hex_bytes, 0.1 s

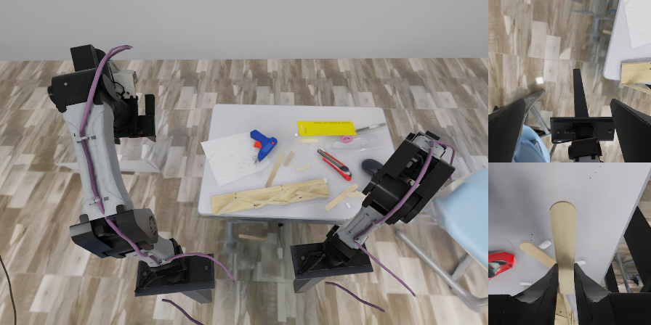R 393 806 376, 1 100 -2, 1 -2 -100, 16. L -288 546 415, -5 89 45, 100 1 8, 87. Camera 863, -2 85 52, 100 3 0

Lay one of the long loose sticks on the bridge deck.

6DD7507EF7E07F974CFD4800800800800800800005
